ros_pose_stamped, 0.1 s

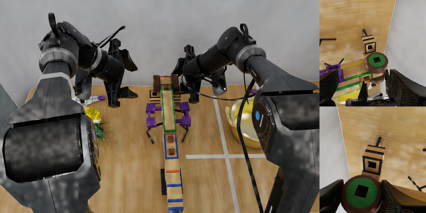R 442 -5 122, 23 52 -82, -95 -5 -30, 51. L 387 118 188, 33 -48 -81, 93 4 36, 70. Camera -51 43 661, 60 0 -80, 0 -100 0
right_pose: {position: {x: 0.4416, y: -0.0047, z: 0.1221}, orientation: {x: -0.718, y: 0.629, z: 0.088, w: 0.285}}
right_gripper: {position: 0.0511}
left_pose: {position: {x: 0.3871, y: 0.1177, z: 0.1879}, orientation: {x: 0.692, y: 0.653, z: -0.047, w: 0.305}}
left_gripper: {position: 0.0695}

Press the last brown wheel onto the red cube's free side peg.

right_pose: {position: {x: 0.4458, y: -0.0058, z: 0.1125}, orientation: {x: -0.713, y: 0.639, z: 0.105, w: 0.269}}
right_gripper: {position: 0.0385}
left_pose: {position: {x: 0.3863, y: 0.1170, z: 0.1888}, orientation: {x: 0.692, y: 0.653, z: -0.047, w: 0.305}}
left_gripper: {position: 0.0700}
